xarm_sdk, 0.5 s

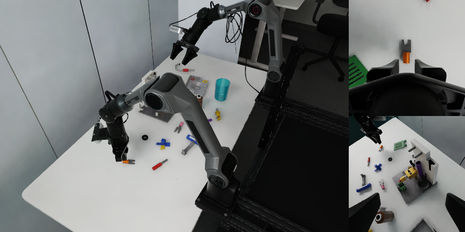R 416 -161 215, 20 71 -67, 85 -47 -24, 100. L 381 317 55, -5 -2 -100, -57 82 1, 27. Camera -106 758 851, 37 -63 -69, -86 -51 0
right.set_servo_cartesian([415.9, -161.1, 215.1, -160.4, -44.4, 47.2])
right.set_gripper_position(850)
left.set_servo_cartesian([381.4, 317.3, 55.2, 179.2, -2.7, -144.9])
left.set_gripper_position(229)

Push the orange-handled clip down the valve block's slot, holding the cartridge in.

right.set_servo_cartesian([415.7, -161.1, 215.3, -160.4, -44.3, 47.3])
left.set_servo_cartesian([381.9, 317.4, 35.8, 179.4, -2.3, -144.8])
left.set_gripper_position(223)
